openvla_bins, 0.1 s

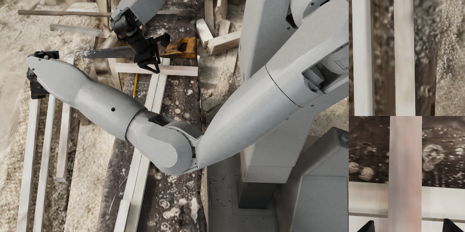R -62 -180 1426, 51 58 63, -7 76 -64, 49. L -365 -74 1248, -4 26 96, 99 -9 6, 89. Camera 1024, 0 -64 -77

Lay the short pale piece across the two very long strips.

128 117 114 128 128 127 153 128 128 128 128 128 128 254
